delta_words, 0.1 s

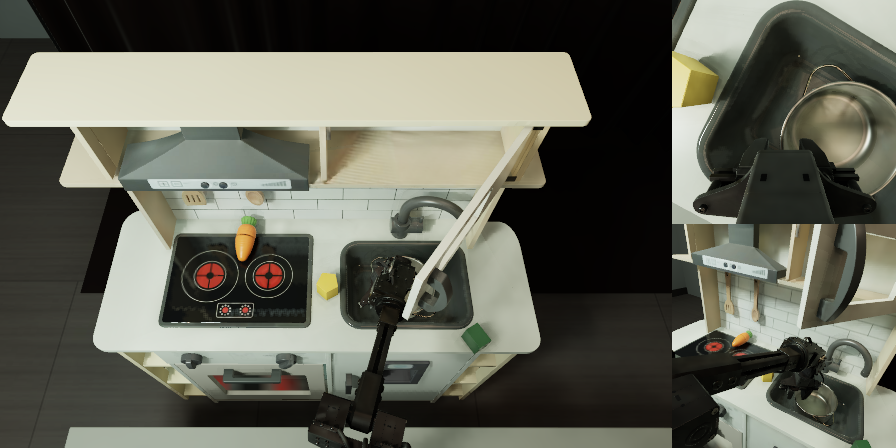R 80 835 334, -12 98 16, 87 3 50, 27. Camera 837, 0 86 51, 100 0 0

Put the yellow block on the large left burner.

R left 16 up 38 near 4 tipaway 2 cw 3 open 3
